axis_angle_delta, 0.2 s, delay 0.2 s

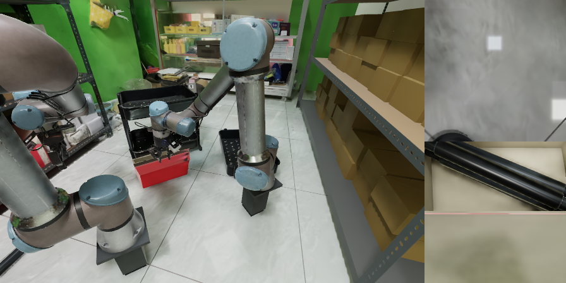R 304 66 246, 20 0 -98, 3 -100 1, 42. L 360 476 321, 0 -1 -100, -100 0 0, 87. Camera -499 191 835, 76 -38 -53, -44 -90 0

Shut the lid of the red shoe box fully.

right position: 3.4 0.1 1.3; gripper: 4.2
left position: 0.0 0.0 0.0; gripper: 8.8
